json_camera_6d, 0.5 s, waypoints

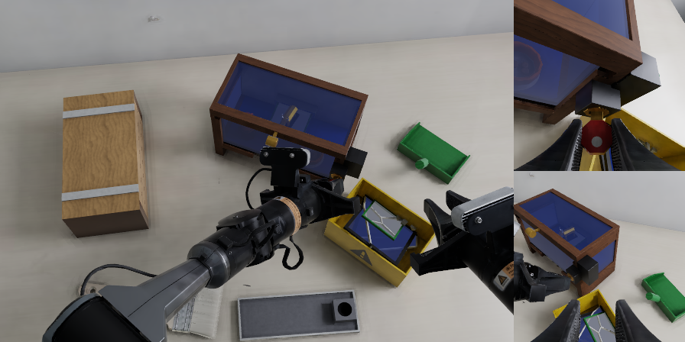R 234 44 732, -32 -52 79, 93 -32 17, 25. L 117 24 922, 59 -28 76, 80 5 -60, 21. Camera 950, 0 -45 -89
{"right": {"position": [0.234, 0.044, 0.732], "rotation": [-0.168, -0.789, -0.591, 0.931, -0.324, 0.168], "gripper": 0.025}, "left": {"position": [0.117, 0.024, 0.922], "rotation": [-0.132, -0.957, -0.256, 0.797, 0.051, -0.602], "gripper": 0.021}}

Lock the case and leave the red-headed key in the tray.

{"right": {"position": [0.234, 0.044, 0.732], "rotation": [-0.168, -0.791, -0.588, 0.931, -0.323, 0.169], "gripper": 0.026}, "left": {"position": [0.113, 0.031, 0.916], "rotation": [-0.108, -0.957, -0.271, 0.807, 0.075, -0.586], "gripper": 0.010}}
